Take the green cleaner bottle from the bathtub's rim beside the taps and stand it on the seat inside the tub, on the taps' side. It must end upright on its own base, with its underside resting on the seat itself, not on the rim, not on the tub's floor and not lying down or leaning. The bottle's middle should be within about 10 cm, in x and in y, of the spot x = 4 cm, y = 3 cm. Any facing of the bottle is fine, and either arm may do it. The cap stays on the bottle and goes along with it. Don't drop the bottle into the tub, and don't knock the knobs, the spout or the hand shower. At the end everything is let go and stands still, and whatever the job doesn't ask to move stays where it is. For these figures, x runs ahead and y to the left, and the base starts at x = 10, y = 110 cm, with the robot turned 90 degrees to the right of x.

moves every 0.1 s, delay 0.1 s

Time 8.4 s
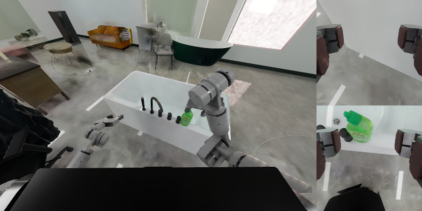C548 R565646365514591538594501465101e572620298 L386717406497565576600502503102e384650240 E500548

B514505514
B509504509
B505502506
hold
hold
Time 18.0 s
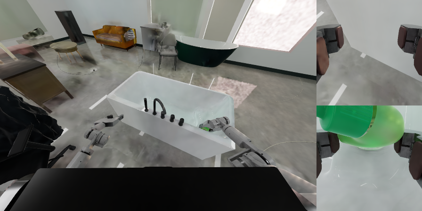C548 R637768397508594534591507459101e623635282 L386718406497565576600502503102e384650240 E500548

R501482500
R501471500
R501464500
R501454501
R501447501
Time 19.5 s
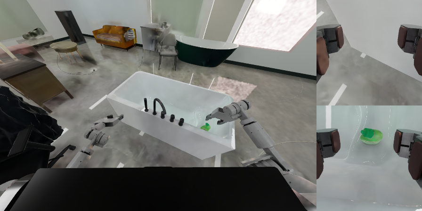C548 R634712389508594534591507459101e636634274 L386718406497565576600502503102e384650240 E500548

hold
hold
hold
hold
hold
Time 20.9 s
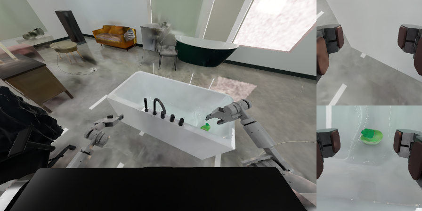C548 R634712389508594534591507459101e637634274 L386718406497565576600502503102e384650240 E500548

done
